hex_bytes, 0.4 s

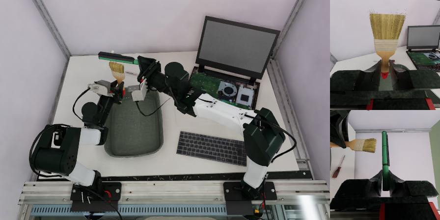R -111 608 568, -83 -1 55, 1 -100 0, 18. L -217 745 581, 33 -23 92, 94 0 -34, 24. Camera 958, -3 86 51, 100 3 0

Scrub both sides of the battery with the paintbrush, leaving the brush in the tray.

800800800800800800FFF80180C7FC800800800FFF
